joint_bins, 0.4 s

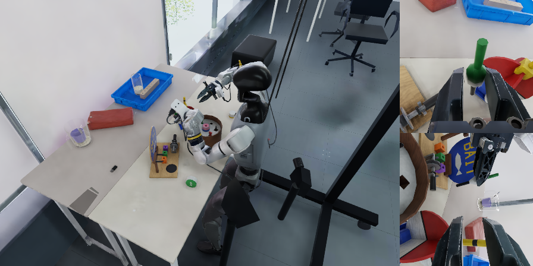R joints -68 -101 79 -5 14 -50 7, 275 -128 200, 46 82 -34, 44 12 89, 18. L joints -49 10 -6 -18 -99 64 77, 350 -3 174, 77 -38 -50, -24 -92 32, 17. Camera -102 813 966, 26 -66 -70, -93 -38 1

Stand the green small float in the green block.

122 126 132 118 180 151 179 55 149 153 121 105 164 139 114 0
